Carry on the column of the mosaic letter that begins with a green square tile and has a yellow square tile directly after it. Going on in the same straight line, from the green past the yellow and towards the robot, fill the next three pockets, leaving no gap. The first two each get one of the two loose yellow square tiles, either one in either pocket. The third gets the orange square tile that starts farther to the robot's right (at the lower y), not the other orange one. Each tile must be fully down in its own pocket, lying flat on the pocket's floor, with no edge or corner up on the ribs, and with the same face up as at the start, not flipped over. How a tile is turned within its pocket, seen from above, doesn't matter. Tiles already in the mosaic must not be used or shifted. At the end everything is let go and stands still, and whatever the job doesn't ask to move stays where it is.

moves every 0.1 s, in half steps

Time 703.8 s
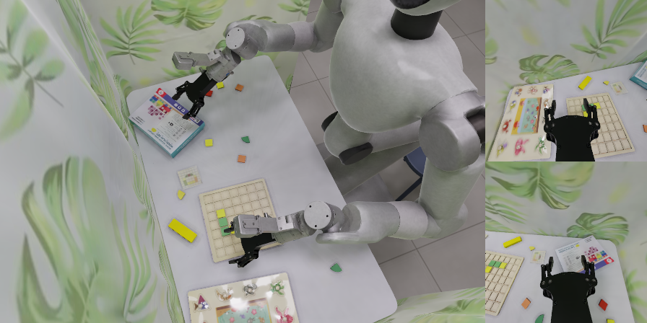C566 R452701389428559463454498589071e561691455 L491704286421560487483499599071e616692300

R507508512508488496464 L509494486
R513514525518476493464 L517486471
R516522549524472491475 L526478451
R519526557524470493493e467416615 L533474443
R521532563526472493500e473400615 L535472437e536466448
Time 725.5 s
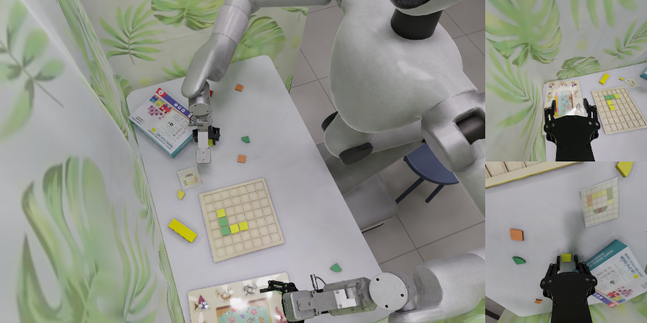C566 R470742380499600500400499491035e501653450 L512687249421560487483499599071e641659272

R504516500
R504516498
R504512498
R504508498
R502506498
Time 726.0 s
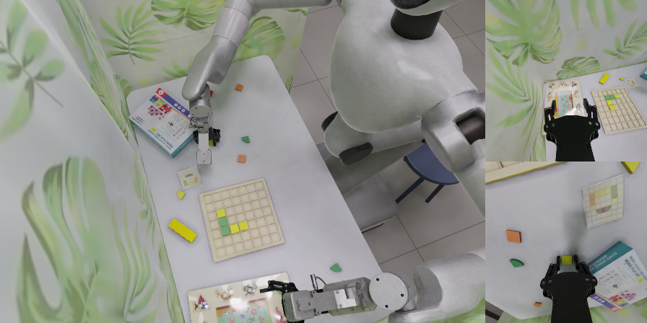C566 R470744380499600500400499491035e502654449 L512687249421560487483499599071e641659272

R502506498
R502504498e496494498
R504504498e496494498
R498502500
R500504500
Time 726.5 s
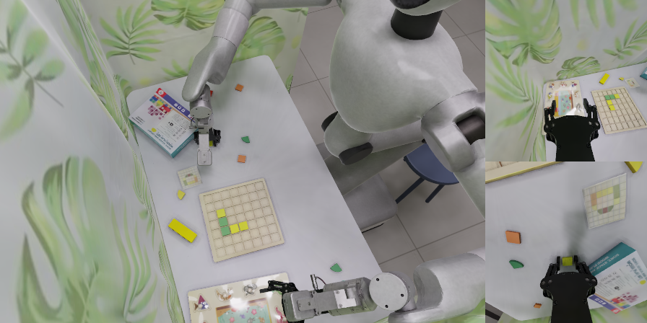C566 R470745380499600500400499491035e502654449 L512687249421560487483499599071e641659272

R500504500
R502504498
R504506498
R504506498
R504506500
R500500500
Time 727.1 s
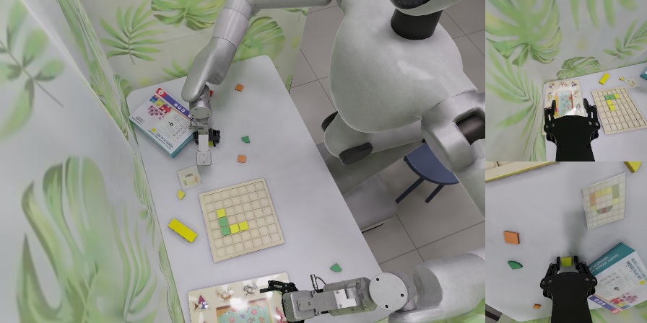C566 R469746380499600500400499491035e502654449 L512687249421560487483499599071e641659272

hold
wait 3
R502500498
R504498498
R504498498500498500480
R502498500500498500480
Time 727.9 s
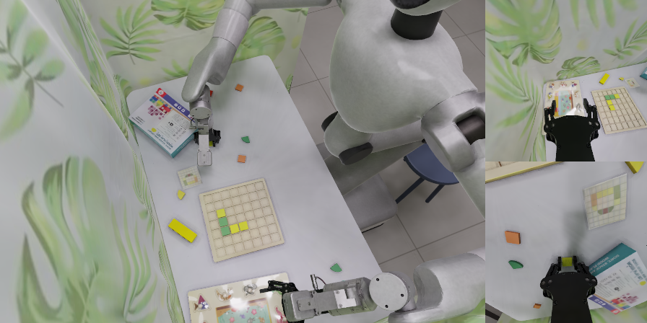C566 R470746380500600500400500491026e501654449 L512687249421560487483499599071e641659272

R500498500500500500486
R500498500500500500492
R500498500500500500492
R500498500500500500492
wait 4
R500488500
R500476500
R509474476496498502490
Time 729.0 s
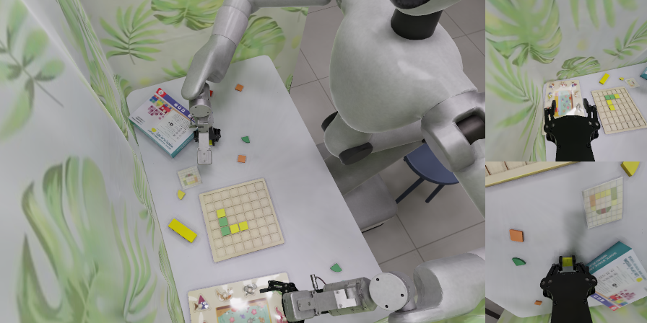C566 R470743380500600500400500491024e501653449 L512687249421560487483499599071e641659272

R520478455494496502490
R531484437494494502490
R535490432494494502490
R537492428494494502490
R526498455
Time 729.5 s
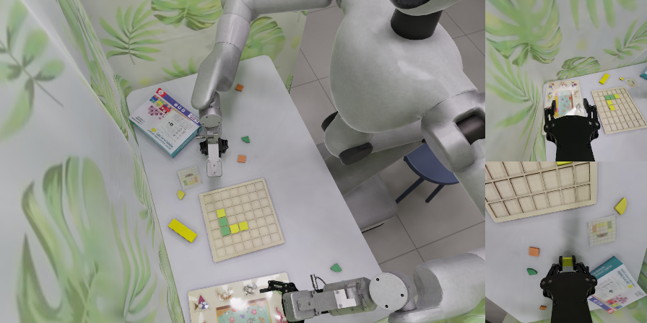C566 R476739367498600496401497488024e500655443 L512687249421560487483499599071e641659272

R526500453
R531500443496498500490
R539498428494494502490
R526500457
R518496459500498504490e478458461
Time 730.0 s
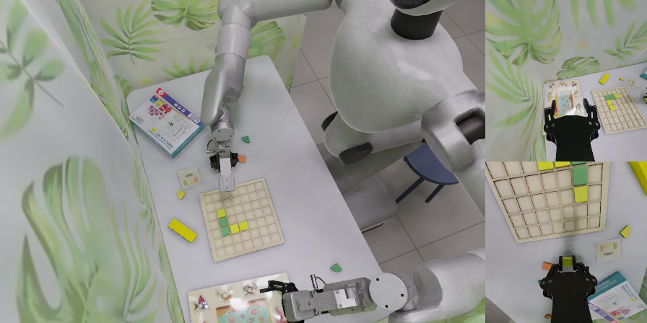C566 R485739354499600493401498485024e498654434 L512687249421560487483499599071e641659272

R514492445498498506490
R523492431496494504490
R516496457
R520498457498496502490
R524500445496496502490
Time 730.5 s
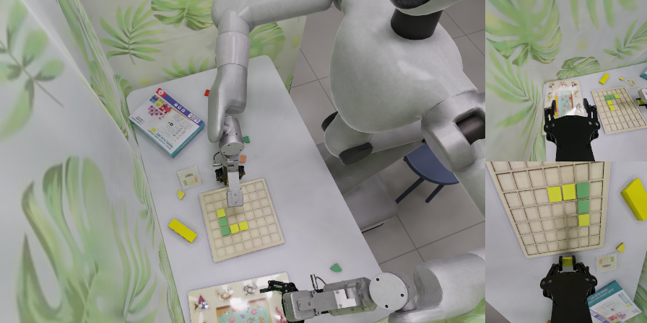C566 R489738343497600491402495483024e496650425 L512687249421560487483499599071e641659272

R535498432496494502490
R524500455e500492462
R522500455496498502490
R521500443496498504490
R539502432496496500490e513502441
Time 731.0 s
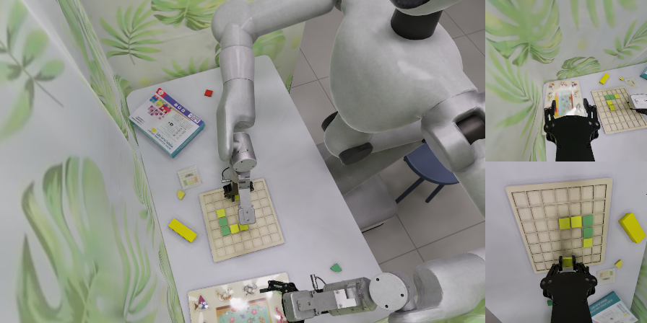C566 R497738327496599487402493480024e498650413 L512687249421560487483499599071e641659272

R528502455
R520500457496496502490
R520502451
R530504447496496502490e514492453
R526504455e510486458
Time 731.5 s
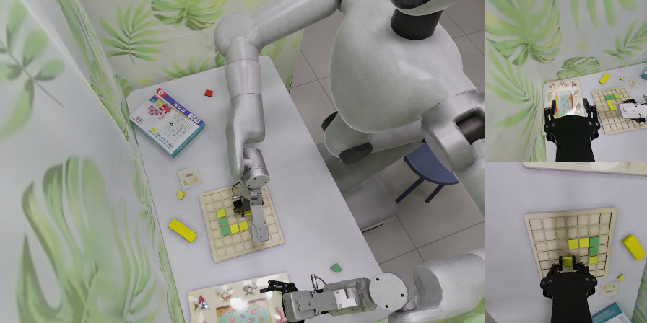C566 R503739316496599484403492478024e500650402 L512687249421560487483499599071e641659272

R509500470
R507500474496498502490
R509504478
R511506482e505488480
R511508482498498500490e503484480
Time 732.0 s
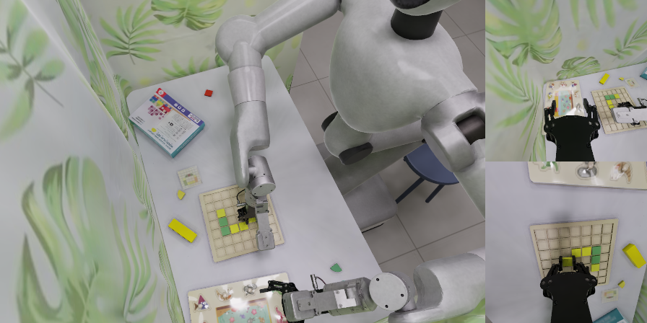C566 R506740311496598483403492477024e502648397 L512687249421560487483499599071e641659272

R501502482
R505502484
R509502484498498502490
R509504488
R506504494e500488490
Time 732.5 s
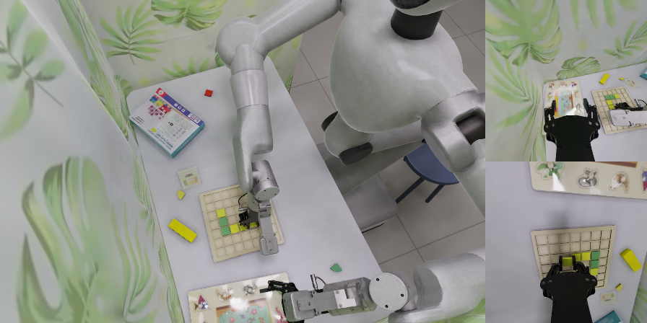C566 R507740308494598481404490476024e503647395 L512687249421560487483499599071e641659272

R502504496e498486492
R492498496
R496498496
hold
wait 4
R500506500
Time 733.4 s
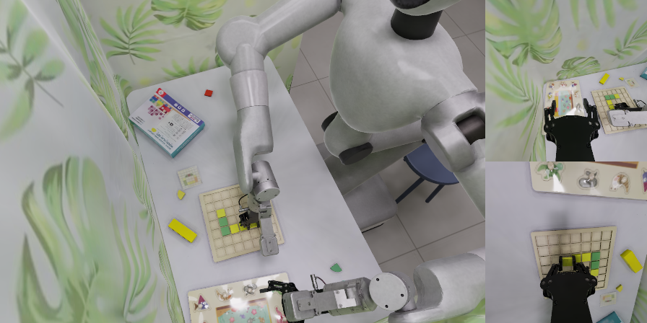C566 R507740307494598481404490476024e503646393 L512687249421560487483499599071e641659272

R500512500
R502514500
R504514500
R506510502
R506506506e498490500
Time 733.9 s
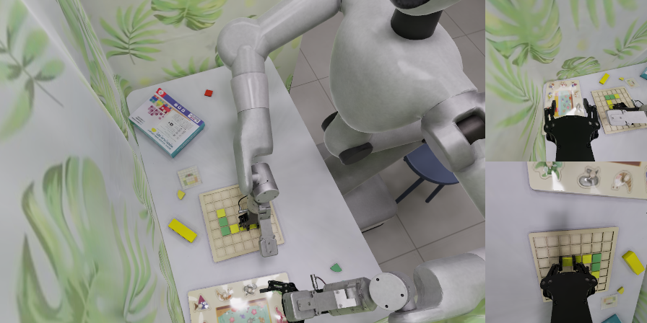C566 R507743307494598481403490476024e504646393 L512687249421560487483499599071e641659272

R504504504e496490500
hold
hold
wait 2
R504500502
R506500504
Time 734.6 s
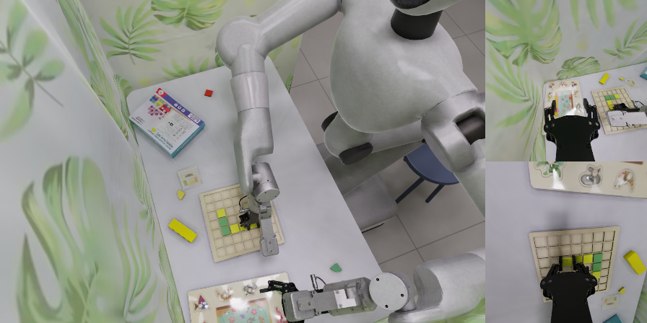C566 R507743308494598481404489476024e503645393 L512687249421560487483499599071e641659272

R504500506
R504502506
R502502504500500498514
R504502502e498494500
hold
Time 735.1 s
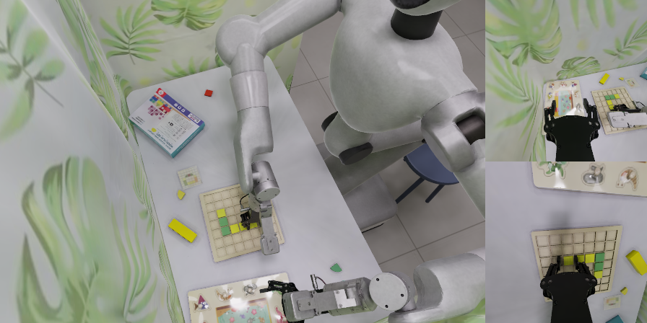C566 R508743308495598481403490476035e503645393 L512687249421560487483499599071e641659272

R498500500500500502493
R500500500500500500491
R504500500500500500494
hold
hold
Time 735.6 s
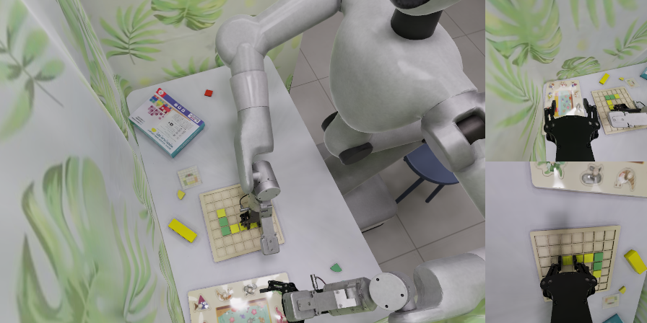C566 R507743308494598481404489476028e503645393 L512687249421560487483499599071e641659272

hold
hold
R502500502500500496500
R504500502
R498500504502500496500
R498500504502500494500
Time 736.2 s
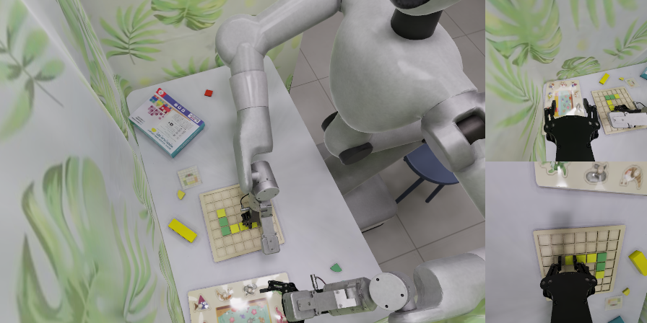C566 R509743309498598482403493475028e503644393 L512687249421560487483499599071e641659272

R496494500500500494500
R496488500
R492474498502500494507
R492460496502500490507e494460492
R488470493500502496505
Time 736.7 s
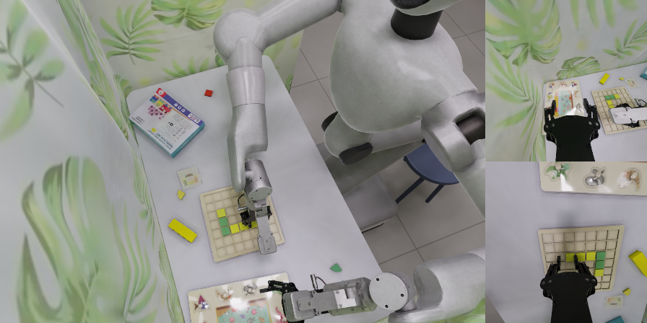C566 R509738309504598483403500475034e502640393 L512687249421560487483499599071e641659272

R488486495
hold
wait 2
R497494526500506500500
R494490550500510500500
R493494570498512498500
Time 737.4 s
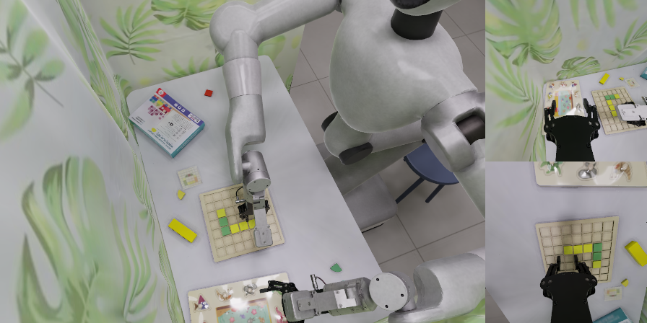C566 R507736314502598482402498480034e499639399 L512687249421560487483499599071e641659272

R495498576498512498500
R495502576500510498500e477490571
R495502574500510498500e479480565
R487496573498508502500
R489498574498508502500
